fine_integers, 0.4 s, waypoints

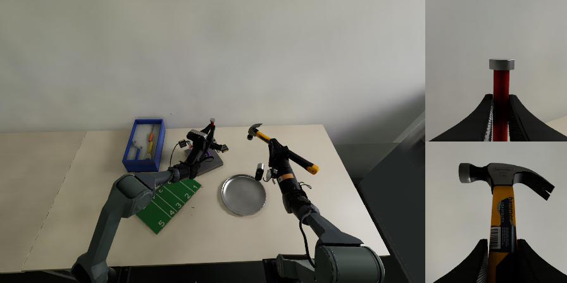R 368 -292 296, 100 9 2, -3 1 100, 26. L 521 -73 233, 89 -44 13, -44 -90 -2, 13. Camera -111 -55 895, 64 -2 -77, -4 -100 0
36808,-29168,29639,11368,12640,12822,2553,52145,-7273,23333,18243,-4495,20892,1282

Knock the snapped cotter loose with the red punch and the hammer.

35772,-30376,28240,11825,12781,12542,0,52474,-1750,26388,20284,-4698,19126,842
